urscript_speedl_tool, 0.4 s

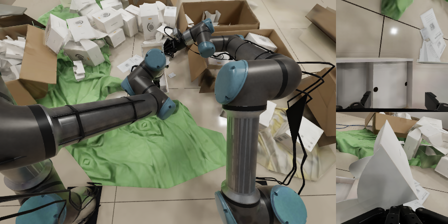R -41 613 713, -83 55 -2, -14 -18 97, 0. L -62 631 544, -7 87 49, -13 -50 86, 87. Camera 751, 1 89 46, 100 -1 0

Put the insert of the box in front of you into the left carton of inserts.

speedl(in_tool([0.000, 0.000, 0.000, 0.00, 0.00, 0.00]), a=5) # right
rq_move(255) # right
speedl(in_tool([0.000, 0.013, 0.043, 0.12, 0.01, 0.01]), a=5) # left
rq_move(0) # left
